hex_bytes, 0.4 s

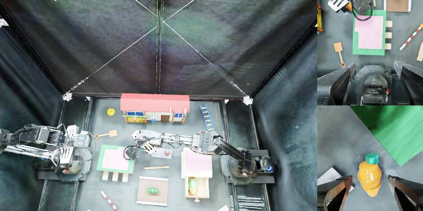R -55 1205 317, -2 100 0, -69 -2 72, 53. L -301 908 224, 45 89 -1, -3 0 -100, 64. Camera 1238, 2 90 43, 100 -2 0

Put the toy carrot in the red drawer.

7FD7F380A8037ED801962800800800800800800000
